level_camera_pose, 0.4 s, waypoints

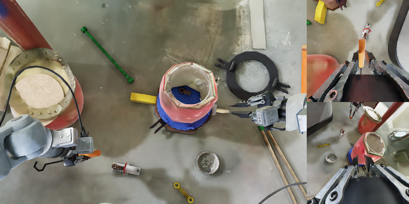R 222 950 205, -73 67 15, -22 -44 87, 19. L -200 1087 92, 33 94 -5, 12 -10 -99, 19. Camera 1247, 0 97 23, 100 0 0
R556737301427567515478456587019 L450772273533594495512490401019

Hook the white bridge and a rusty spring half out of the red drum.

R556737301427567515478456587018 L431794267499597476489476403000
